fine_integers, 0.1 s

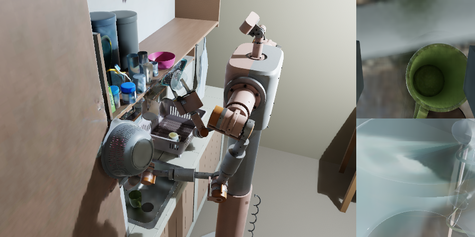R 375 -20 700, 58 -15 80, -80 6 60, 68. L 523 284 219, 54 -20 -82, -23 -97 8, 42. Camera -158 1287 1452, 31 -77 -56, -93 -37 0
37451,-2048,70048,5895,3891,14078,6835,52299,28433,21876,28413,-3001,8827,4207

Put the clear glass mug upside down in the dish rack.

35577,-1981,70472,5894,3808,14163,5234,51987,28300,28322,27603,-3364,10376,4896
